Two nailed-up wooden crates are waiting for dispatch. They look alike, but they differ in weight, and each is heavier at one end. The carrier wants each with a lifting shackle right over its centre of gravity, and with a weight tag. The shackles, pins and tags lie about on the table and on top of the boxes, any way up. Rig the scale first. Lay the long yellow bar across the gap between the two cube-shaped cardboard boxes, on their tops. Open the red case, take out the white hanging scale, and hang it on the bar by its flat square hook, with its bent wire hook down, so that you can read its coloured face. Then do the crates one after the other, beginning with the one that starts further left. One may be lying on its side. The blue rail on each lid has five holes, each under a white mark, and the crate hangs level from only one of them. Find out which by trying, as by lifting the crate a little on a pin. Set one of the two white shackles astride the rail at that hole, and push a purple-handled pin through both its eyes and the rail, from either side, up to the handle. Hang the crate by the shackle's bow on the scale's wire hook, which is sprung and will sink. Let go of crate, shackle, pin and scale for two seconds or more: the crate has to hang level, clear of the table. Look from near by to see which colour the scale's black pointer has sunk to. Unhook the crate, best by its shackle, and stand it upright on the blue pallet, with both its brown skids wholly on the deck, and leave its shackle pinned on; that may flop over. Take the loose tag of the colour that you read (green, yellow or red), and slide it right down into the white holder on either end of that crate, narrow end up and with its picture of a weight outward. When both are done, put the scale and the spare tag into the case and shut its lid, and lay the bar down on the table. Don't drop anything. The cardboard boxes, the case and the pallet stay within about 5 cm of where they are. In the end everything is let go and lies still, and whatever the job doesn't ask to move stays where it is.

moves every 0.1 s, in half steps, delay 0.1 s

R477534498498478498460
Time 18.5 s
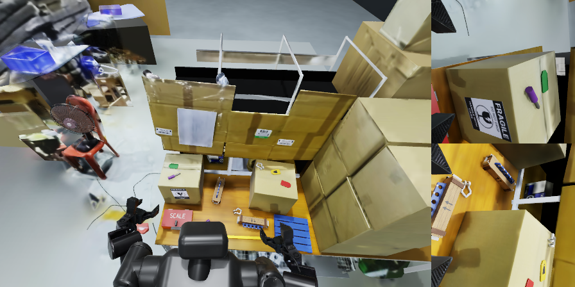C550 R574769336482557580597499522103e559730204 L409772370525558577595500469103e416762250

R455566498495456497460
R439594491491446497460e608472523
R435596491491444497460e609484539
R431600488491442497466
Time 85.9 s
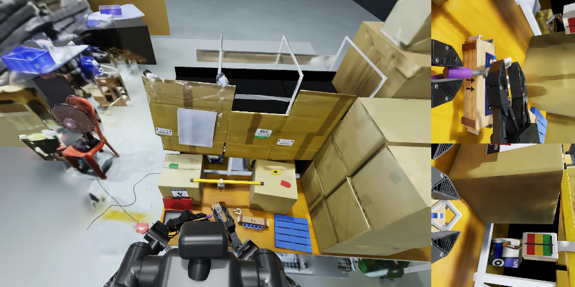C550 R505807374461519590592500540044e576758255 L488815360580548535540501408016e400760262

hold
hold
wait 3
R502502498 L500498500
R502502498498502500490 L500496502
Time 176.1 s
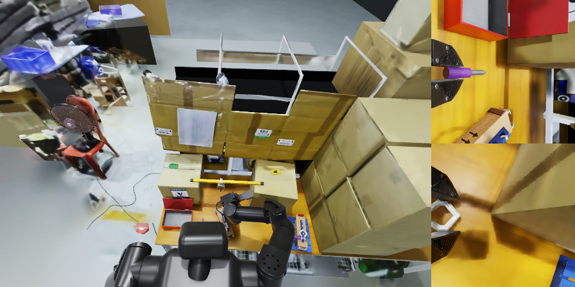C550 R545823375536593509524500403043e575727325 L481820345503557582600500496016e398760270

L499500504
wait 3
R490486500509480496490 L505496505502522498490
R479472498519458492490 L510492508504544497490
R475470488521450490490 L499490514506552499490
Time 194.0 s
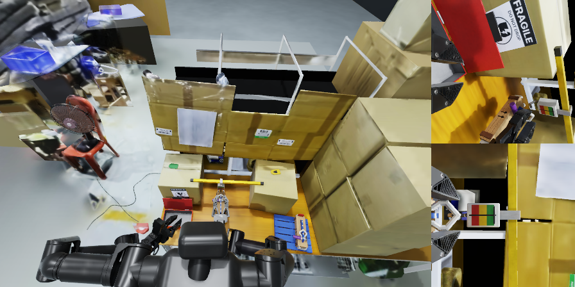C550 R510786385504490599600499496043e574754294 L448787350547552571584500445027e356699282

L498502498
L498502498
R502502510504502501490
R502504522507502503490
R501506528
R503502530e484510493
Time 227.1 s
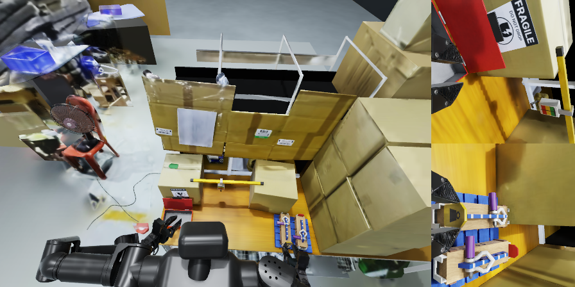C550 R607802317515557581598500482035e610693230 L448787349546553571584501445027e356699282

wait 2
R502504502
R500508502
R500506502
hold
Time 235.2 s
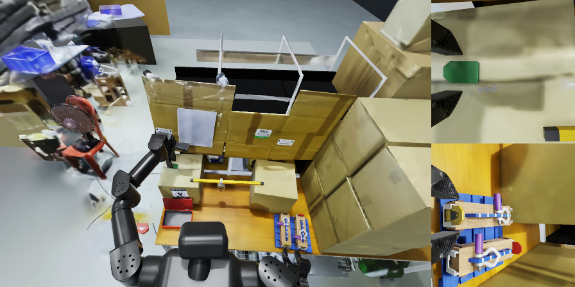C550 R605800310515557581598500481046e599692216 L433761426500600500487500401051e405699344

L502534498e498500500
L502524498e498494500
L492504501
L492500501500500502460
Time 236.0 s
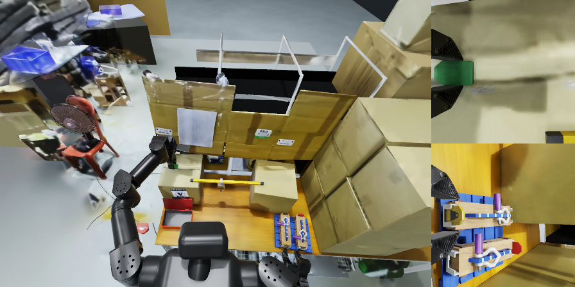C550 R605800310515557581598500481046e599692216 L433765426500600500486500401035e405699344

L498504498500500500466
L498480498
L498454500
L499458504
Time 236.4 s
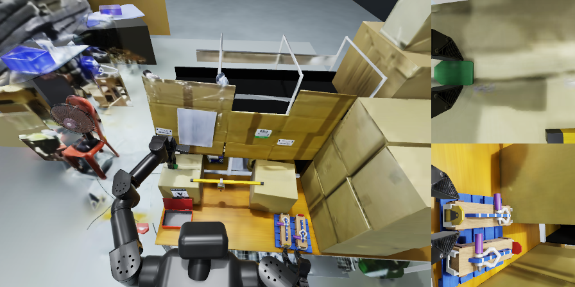C550 R605800310515557581598500481046e599692216 L433763425500600499486499401035e405698344

L501480504
hold
hold
hold
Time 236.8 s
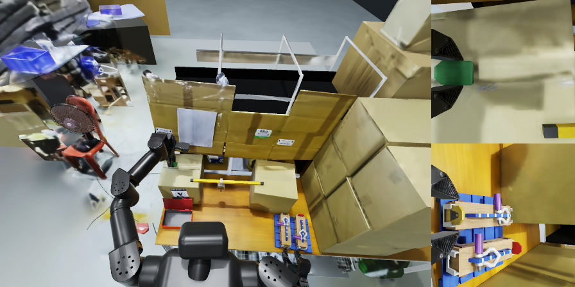C550 R605800310515557581598500481046e599692216 L433759426500600500486500401035e403696344

hold
L503488461502514500490
L506476422502532500490
L503474392504544499490
L503480382504550499490
L502494374504554499490
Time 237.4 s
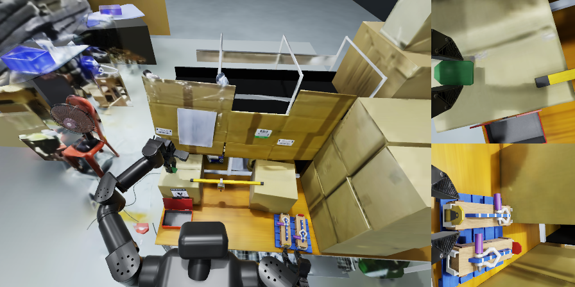C550 R605800310515557581598500481046e599692216 L435755410501600502463502407035e389696336

L502506374504556501490e418492428
L500526378504556501490e430496429
L499536384504558501490
L496556391502556502490
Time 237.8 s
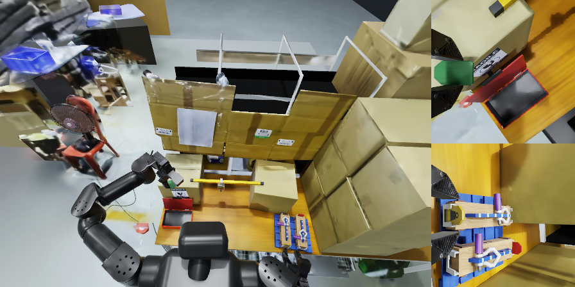C550 R605800310515557581598500481046e599692216 L437757385502600505429505430035e374696323

L495576395501556504490
L495594405499554504490
L495606416499552504490
L492618432497548505490
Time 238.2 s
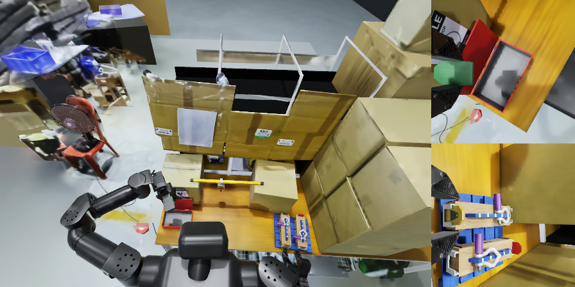C550 R605800310515557581598500481046e599692216 L436769369502600507409504459035e367698314

L490626443493548505490
L487630464492544503490
L490630477492540503490e526552522
L488612492494524503490e526552520
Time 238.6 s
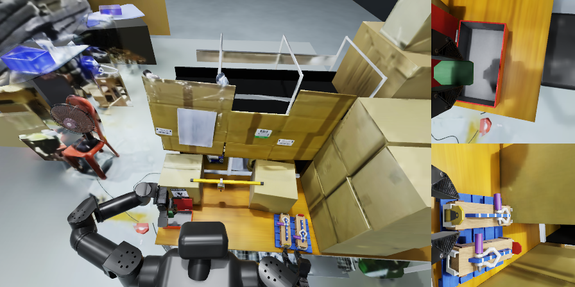C550 R605800310515557581598500481046e599692216 L434795359501600505400501496035e368705313

L495598497494510501490
L496576501
L498564498
L499554496
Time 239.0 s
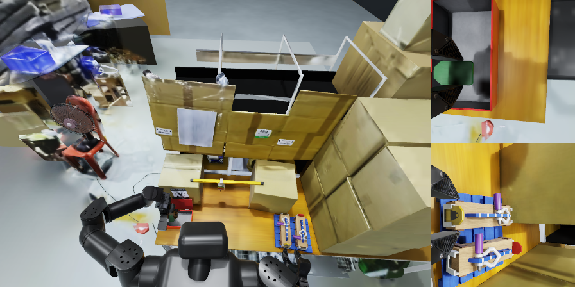C550 R605800310515557581598500481046e599692216 L432813360500600503400500504035e372712317

L501552494
L503552495
L501552496
L501540494
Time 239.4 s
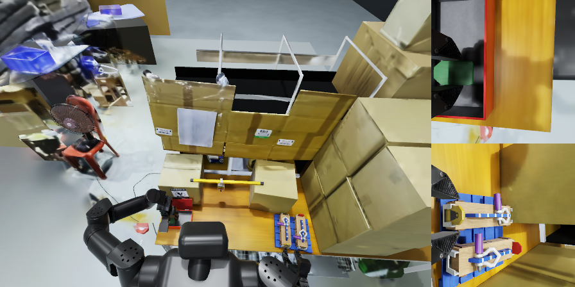C550 R605800310515557581598500481046e599692216 L432823360500600503400500504035e375716318

L501530496
L504516497
L502508498
L502502498500500498514
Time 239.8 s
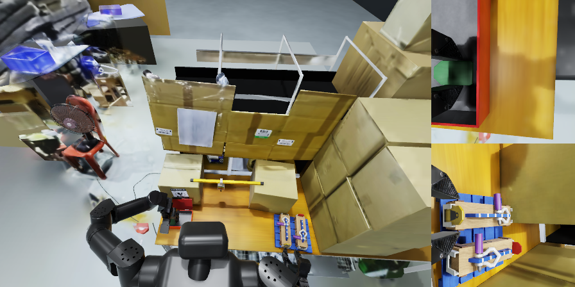C550 R605800310515557581598500481046e599692216 L432827360500600503400499504035e376718319

L502502498500500500510
L500502498500500500509
hold
hold
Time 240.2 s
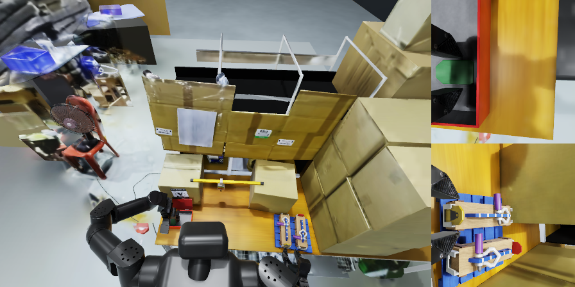C550 R605800310515557581598500481046e599692216 L432827360500600503400500504043e376718319

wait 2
L500484498
L500468498
L499440504
L499422506
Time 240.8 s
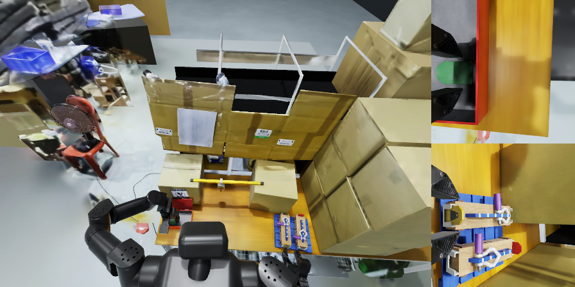C550 R605800310515557581598500481046e599692216 L433824358500600502400500504044e375717318

L499410508e479476484
L499406508e478478482
L501444506
L501482504
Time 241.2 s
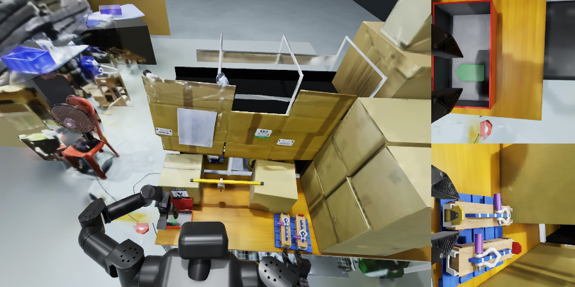C550 R605800310515557581598500481046e599692216 L433807359500600502400500504044e371712315

hold
hold
L530488511522500500520
L563478521546500498520
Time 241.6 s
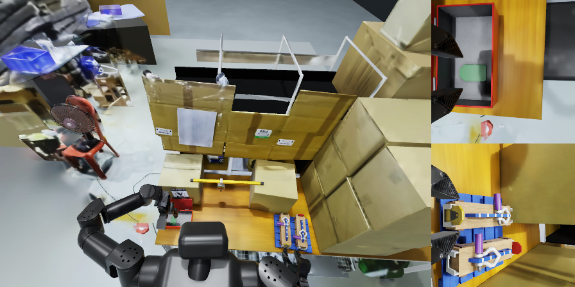C550 R605800310515557581598500481046e599692216 L433806360500600506400500503046e371712315

L592472512552502495515
L597474509550502495506
L608474511550504495500
L616476510548504495500
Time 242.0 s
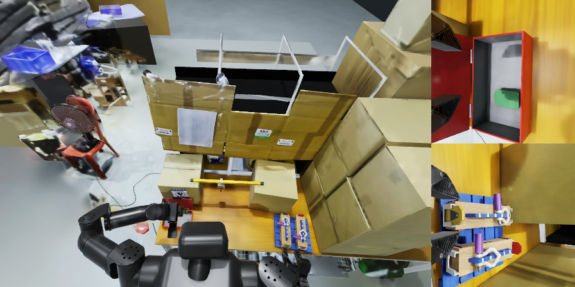C550 R605800310515557581598500481046e599692216 L449799368501590544400499503063e372717313

L622474510548504495500
L624472514548504495500e583594520
L625472518546504496500e594594513
L621472519546502494500
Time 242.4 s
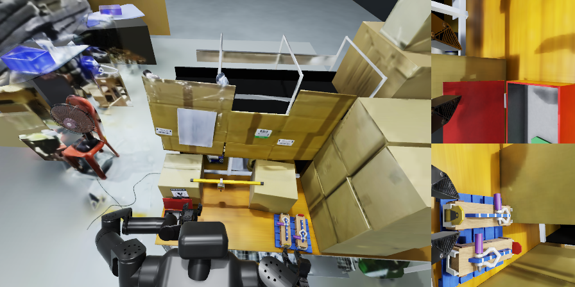C550 R605800310515557581598500481046e599692216 L471791374503566575400499504064e385732317

L620468523546502494500
L618466523546502498500
L612462524544502498500
L606462523542502496500e602548490
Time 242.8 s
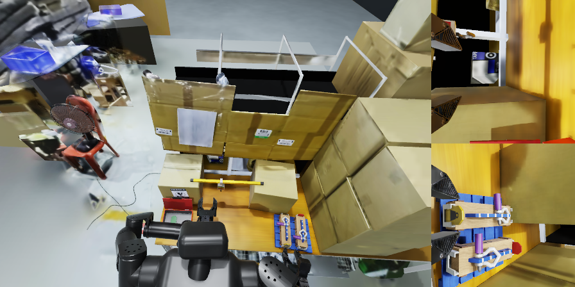C550 R605800310515557581598500481046e599692216 L494782380505535593400500505064e405745319

L585468521536500498500e584540481
L570478516528500499500
L540490507514500499500
L516498501
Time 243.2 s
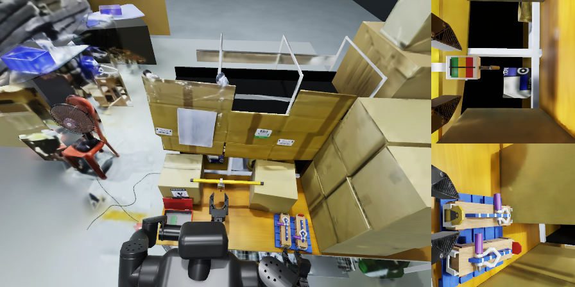C550 R605800310515557581598500481046e599692216 L509775385506512599400500506064e420752318

hold
hold
hold
L500504524
L502504544
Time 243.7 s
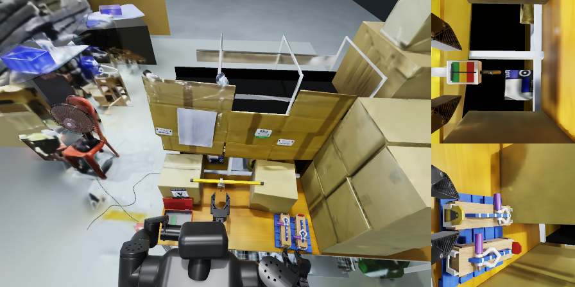C550 R605800310515557581598500481046e599692216 L510776385506511599400500506064e422752318

L501498538
L502494532
L504498532e504502497
L501494528e503504495
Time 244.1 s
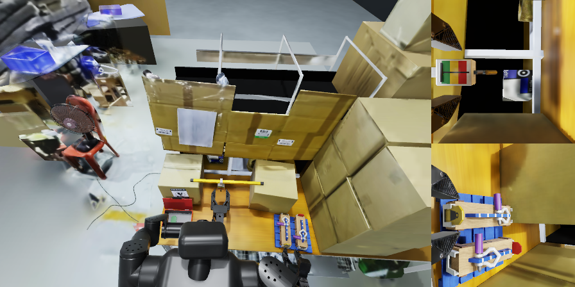C550 R605800310515557581598500481046e599692216 L511776392506511599400500506064e423751319

L500500520
L501502518
L500502520
L500498512
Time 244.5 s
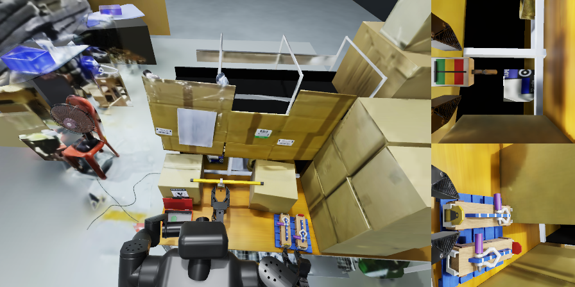C550 R605800310515557581598500481046e599692216 L511777396505511599400500506064e424752319

L501494506
L503494504500500500460
L503496504500500500460
L502494502500500500460
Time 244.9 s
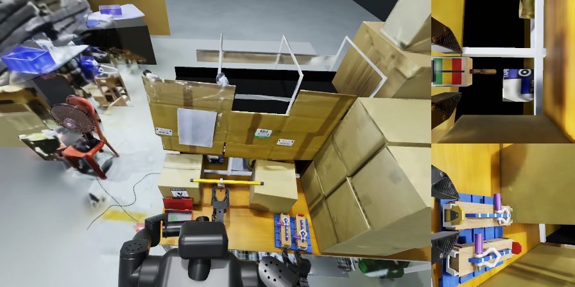C550 R605800310515557581598500481046e599692216 L511777397505512599400500505049e424751319

L500496502500500500460
L500496502502500500460
L500496502502500500460
L500490502
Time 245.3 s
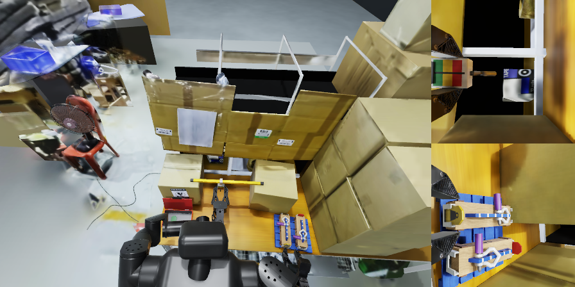C550 R605800310515557581598500481046e599692216 L511777397505512599400500505042e424751319

L500484502
L500478502
L499476504
L501482504
